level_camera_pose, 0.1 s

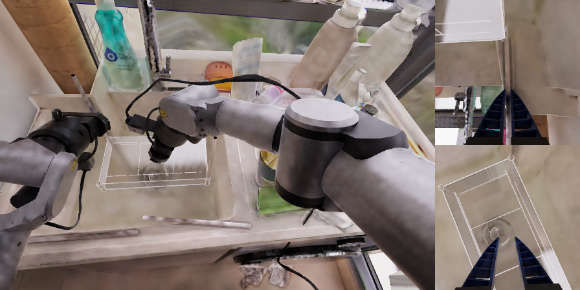R -121 590 335, -38 92 10, 28 1 96, 31. L -293 489 399, -9 51 85, -99 0 -11, 9. Camera 507, 10 83 55, 99 -12 0
R470648334462592510528501596031 L427622350491551585401500489009

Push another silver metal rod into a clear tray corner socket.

R470648334462592510528501596030 L428623350491552585401501490000
